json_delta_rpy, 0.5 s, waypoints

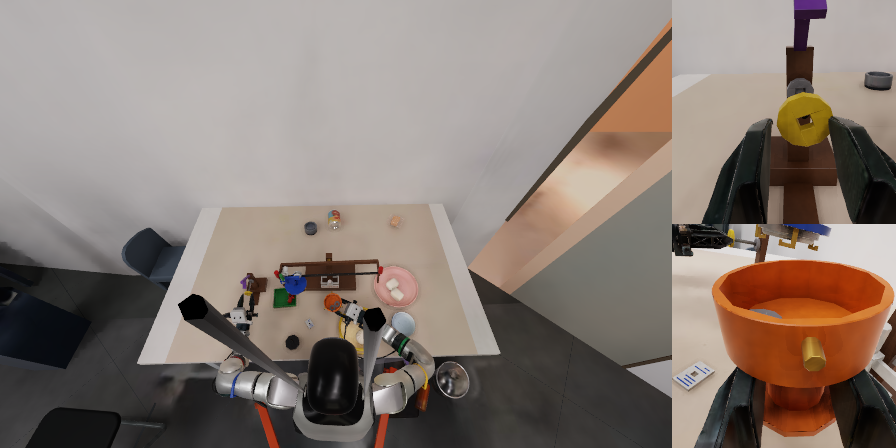R 304 18 114, 43 90 -8, 88 -40 26, 32. L 327 365 106, 99 7 11, 7 -100 -1, 31. Camera -71 -6 1077, 63 2 -78, 3 -100 0

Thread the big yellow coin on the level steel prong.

{"right": {"position": {"x": 0.2, "y": -0.5, "z": -0.3}, "rotation": {"roll": -0.1, "pitch": 0.0, "yaw": 0.0}, "grip": 0.00}, "left": {"position": {"x": 10.8, "y": 0.9, "z": -0.4}, "rotation": {"roll": -0.3, "pitch": 0.2, "yaw": -0.1}, "grip": 0.00}}
